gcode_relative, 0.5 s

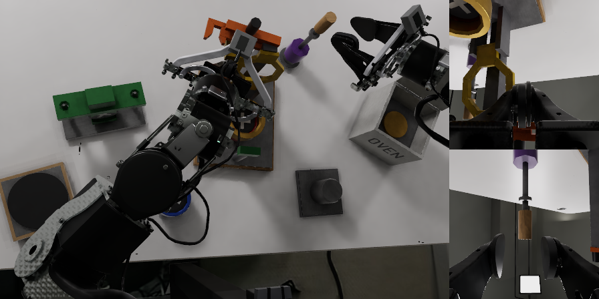R 440 -146 180, 67 59 -44, -66 75 0, 45. L 377 48 146, 70 -31 -64, 40 92 -1, 0. Camera 145 200 707, 17 -25 -95, -2 -97 25

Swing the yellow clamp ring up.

T1 G91 G1 X-27.5 Y13.8 Z-13.5 A-1.2 B3.3 C-5.2 S83.8
T2 G91 G1 X-21.5 Y15.3 Z19.5 A-0.8 B-0.2 C-1.1 S0.0
